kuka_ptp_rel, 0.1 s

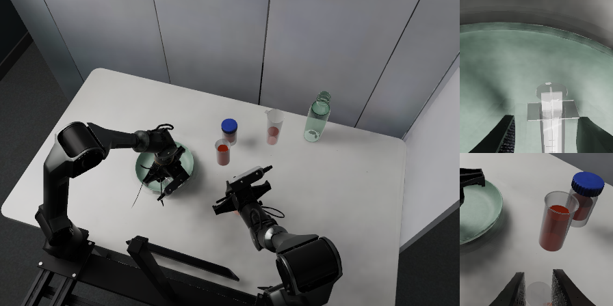R joints 39 82 -14 0 -36 -6, 261 -98 156, 70 56 -45, 66 -75 10, 17. L joints -35 115 -63 10 44 71, 292 139 27, 7 15 -99, -92 40 0, 37. Camera -209 -231 1119, 50 15 -85, 29 -96 0

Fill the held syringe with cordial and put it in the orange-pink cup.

R: GRIP(0.0)
L: GRIP(38.5)
